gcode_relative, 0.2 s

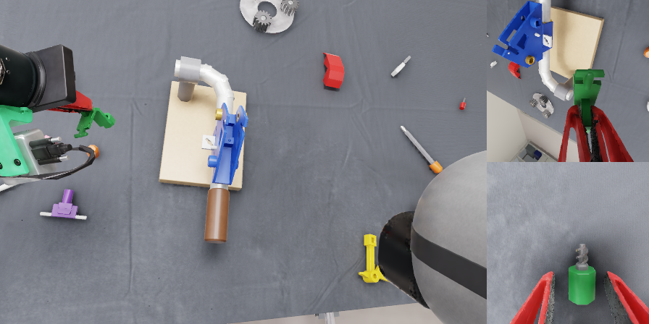R 231 -381 18, 19 17 -97, 70 -71 1, 34. L 359 271 303, 19 -50 -84, 1 86 -51, 6. Camera 153 198 700, 31 -25 -92, -10 -97 24

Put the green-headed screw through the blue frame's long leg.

T1 G91 G1 X0.0 Y0.0 Z0.0 A-0.2 B0.1 C-0.2 S0.0
T2 G91 G1 X0.0 Y0.0 Z0.0 A0.0 B0.0 C0.0 S0.0
